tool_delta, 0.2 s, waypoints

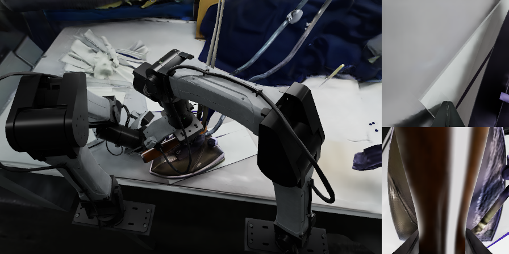R -9 573 324, 15 99 1, -52 7 85, 33. L -100 691 346, 75 66 0, 65 -75 -10, 0. Camera 704, 0 85 53, 100 0 0

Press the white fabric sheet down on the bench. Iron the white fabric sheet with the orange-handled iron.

R497494475495499500467 L505486502508501504500
